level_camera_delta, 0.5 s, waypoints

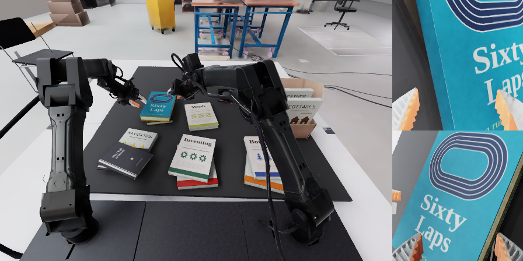R -100 422 665, -63 63 45, 78 54 33, 48. L -265 467 667, 59 76 25, 80 -55 -24, 51. Camera 539, 0 70 72, 100 0 0

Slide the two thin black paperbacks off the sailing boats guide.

R460507426485509505492 L490481429496510497490
